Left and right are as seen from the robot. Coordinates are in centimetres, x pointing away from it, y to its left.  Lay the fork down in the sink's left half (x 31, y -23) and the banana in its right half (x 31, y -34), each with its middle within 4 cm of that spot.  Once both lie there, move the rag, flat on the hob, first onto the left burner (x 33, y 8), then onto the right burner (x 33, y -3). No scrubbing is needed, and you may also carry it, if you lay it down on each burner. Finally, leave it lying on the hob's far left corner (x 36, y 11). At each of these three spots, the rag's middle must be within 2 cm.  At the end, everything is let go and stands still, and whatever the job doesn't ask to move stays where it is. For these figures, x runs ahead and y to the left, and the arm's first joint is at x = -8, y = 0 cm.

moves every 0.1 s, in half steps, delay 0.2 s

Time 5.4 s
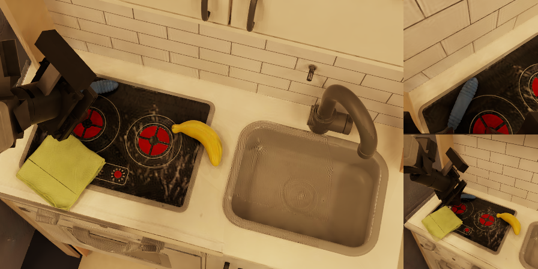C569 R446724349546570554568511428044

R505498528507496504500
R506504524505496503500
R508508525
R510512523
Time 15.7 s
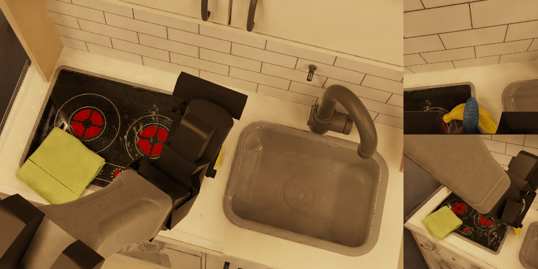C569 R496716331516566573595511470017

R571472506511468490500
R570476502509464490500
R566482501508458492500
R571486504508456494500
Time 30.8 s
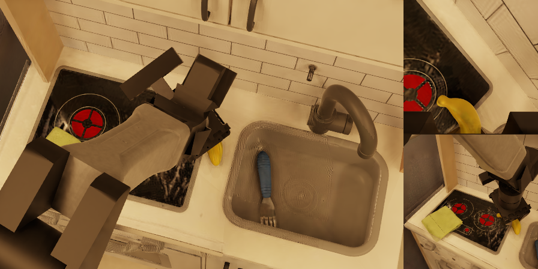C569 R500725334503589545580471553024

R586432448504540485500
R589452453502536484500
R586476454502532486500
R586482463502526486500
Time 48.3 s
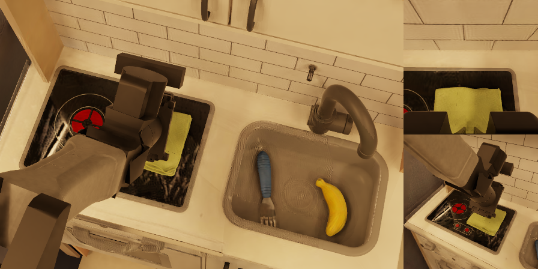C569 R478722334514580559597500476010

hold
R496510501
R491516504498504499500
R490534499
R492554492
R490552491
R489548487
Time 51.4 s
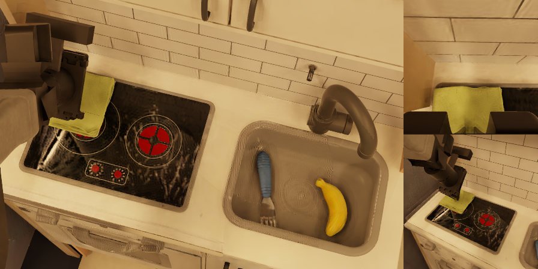C569 R445724350514581557597500476010

R495494503
R497496503
R498498501
hold
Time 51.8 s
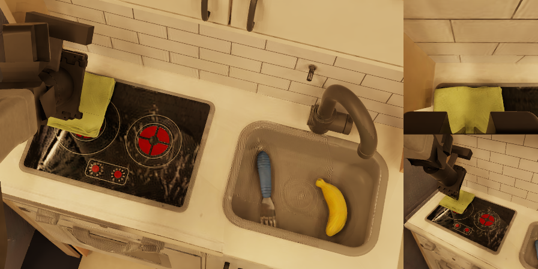C569 R445723350514581557597500475010

hold
R505474472502498501540
R509450442502498501540
R509426411500498500540
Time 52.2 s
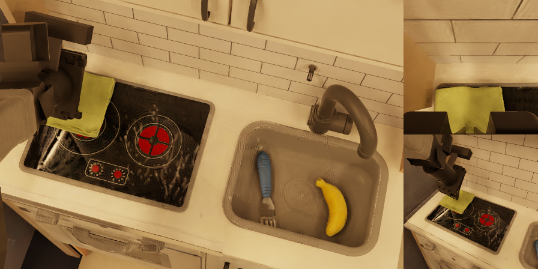C569 R445723350515580558597501475017

R508422397496498499530
R507432388492498500516
R507444378488498499500
R507482403484498500500
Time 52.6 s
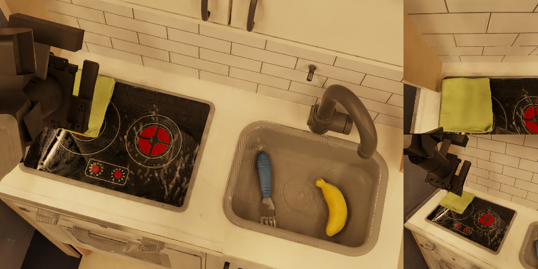C569 R445706341514576563597503475073

R505514433482498499500
R504540460480498499500
R502548468480498499500
R503544474482498499500
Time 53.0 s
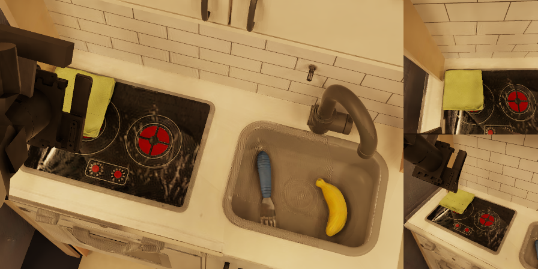C569 R446696331514575565597503475075

R504542476484498500500
R503538480486498498500
R502526486492498500500
R501510496
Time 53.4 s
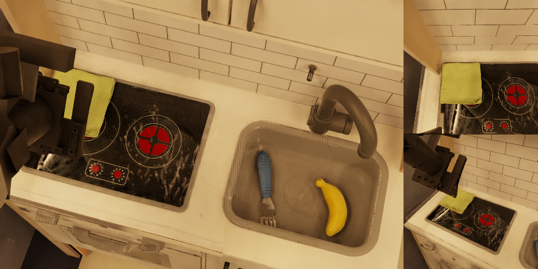C569 R446699328514578561597501475075

hold
R500496506
R500496506
R500496506
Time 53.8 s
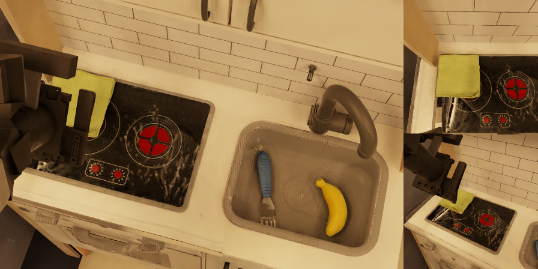C569 R446702326515580558597500476075

R500496506
R500496506
R498496506
R498496506
R499498504
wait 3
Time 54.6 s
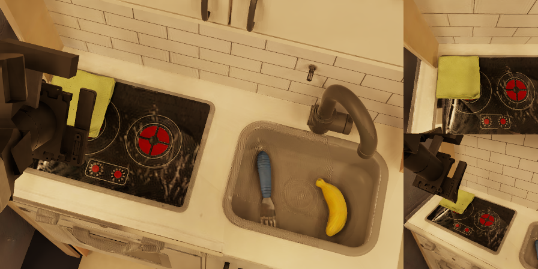C569 R446701327514580558597500476075

hold
hold
hold
hold
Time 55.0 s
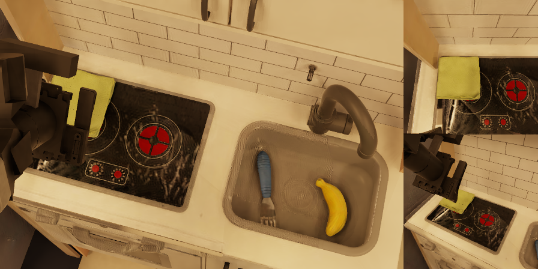C569 R446701327514580559597500476075

hold
hold
hold
hold
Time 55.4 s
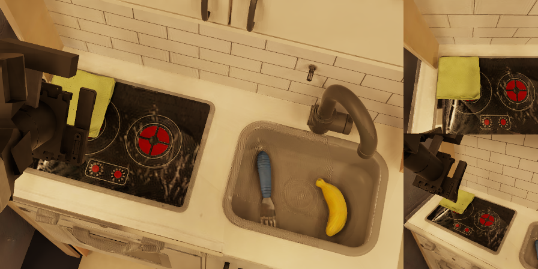C569 R446701327514580559597500476075

hold
hold
hold
hold
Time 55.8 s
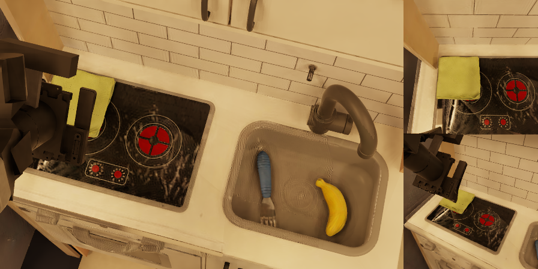C569 R446701327514580559597500476075

done
